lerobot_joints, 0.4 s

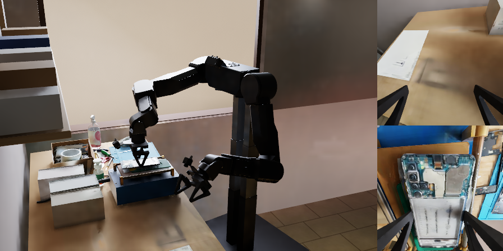R joints -79 -1 90 -65 -106 -82 64, 615 33 141, -1 -1 -100, -27 -96 1, 73. L joints 5 -18 7 105 9 -4 -52, 583 337 113, 85 11 -51, 3 -99 -17, 99. Torso joints 53. Base. Camera 1261 1417 853, -51 -79 -34, -84 54 0
{"right_j1.pos": -78.5, "right_j2.pos": -1.5, "right_j3.pos": 89.5, "right_j4.pos": -65.3, "right_j5.pos": -105.7, "right_j6.pos": -82.1, "right_j7.pos": 63.9, "right_grip.pos": 73, "left_j1.pos": 5.1, "left_j2.pos": -17.9, "left_j3.pos": 7.2, "left_j4.pos": 105.1, "left_j5.pos": 9.5, "left_j6.pos": -3.9, "left_j7.pos": -52.5, "left_grip.pos": 99, "t1.pos": 53.5, "forward.pos": 0.0, "left.pos": 0.0, "turn_left.pos": 0.0}

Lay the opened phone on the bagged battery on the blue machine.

{"right_j1.pos": -78.2, "right_j2.pos": -1.6, "right_j3.pos": 89.3, "right_j4.pos": -64.9, "right_j5.pos": -105.6, "right_j6.pos": -81.7, "right_j7.pos": 63.7, "right_grip.pos": 62, "left_j1.pos": 5.1, "left_j2.pos": -17.9, "left_j3.pos": 7.2, "left_j4.pos": 105.1, "left_j5.pos": 9.5, "left_j6.pos": -3.9, "left_j7.pos": -52.5, "left_grip.pos": 99, "t1.pos": 53.5, "forward.pos": 0.0, "left.pos": 0.0, "turn_left.pos": 0.0}
